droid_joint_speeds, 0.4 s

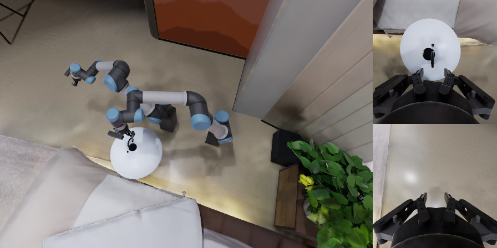R joints -278 -47 74 -145 -87 -5, 27 -1104 207, -2 -47 -88, -100 4 0, 50. L joints -245 -59 46 -78 -88 -65, 424 -332 444, 4 0 -100, 0 -100 0, 60. Camera 734 191 1629, -39 -13 -91, -31 95 0

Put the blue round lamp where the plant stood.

[0.00, 0.00, 0.00, 0.00, 0.00, 0.00, 0.41, 0.03, 0.00, 0.20, -0.20, 0.01, 0.06, 0.29]
